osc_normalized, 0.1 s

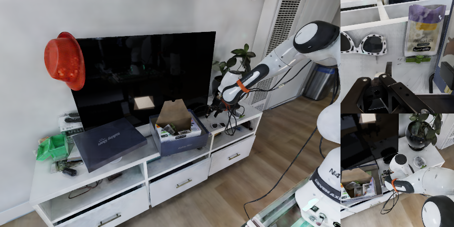R 668 -88 604, 22 14 -96, 9 98 17, 70. Camera -40 615 1229, 74 -40 -53, -47 -88 1

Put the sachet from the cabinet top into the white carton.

[-0.001, 0.015, 0.004, 0.000, 0.000, 0.000, -0.61]
